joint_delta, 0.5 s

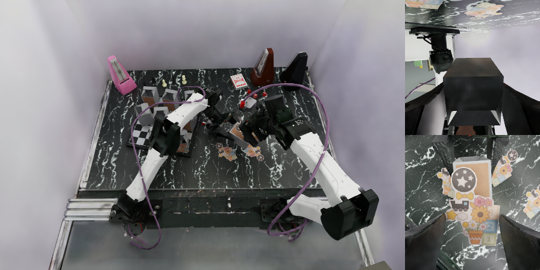R joints 22 68 63 -44 -16 -22, 269 -163 203, 49 47 -73, 74 -67 6, 72. L joints -36 152 139 -78 53 -87, 317 -116 104, -47 -64 -60, 79 -61 3, 62. Camera -157 -3 956, 48 3 -88, 0 -100 -3

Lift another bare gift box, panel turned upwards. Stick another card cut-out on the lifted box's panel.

R488516497520504494497 L500500490498505500496
